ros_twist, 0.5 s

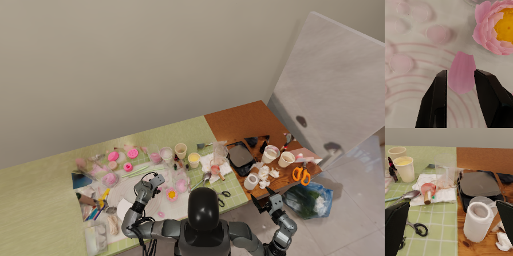R 176 -268 236, 87 42 -24, 43 -90 -2, 82. L 223 261 75, 24 -29 -93, -78 -63 0, 26. Camera -110 37 1085, 62 3 -78, 4 -100 -1

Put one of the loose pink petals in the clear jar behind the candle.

right_twist: {linear: {x: 0.000, y: 0.000, z: 0.000}, angular: {x: 0.00, y: 0.00, z: 0.00}}
right_gripper: {position: 0.082}
left_twist: {linear: {x: 0.013, y: -0.036, z: 0.044}, angular: {x: -0.02, y: -0.06, z: -0.06}}
left_gripper: {position: 0.019}
